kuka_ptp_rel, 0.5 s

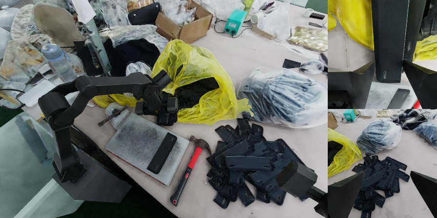R joints 0 69 74 -44 -1 0, 350 -306 290, 78 1 -63, 2 -100 0, 86. L joints -15 114 80 -42 10 -47, 399 172 39, 19 -23 -95, 48 -83 29, 49. Camera 106 -46 681, 43 30 -85, 57 -82 0

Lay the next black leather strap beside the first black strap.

L: PTP_REL {A1 -2.27, A2 -4.72, A3 0.31, A4 -4.66, A5 -0.57, A6 -2.19}
L: GRIP(44.4)
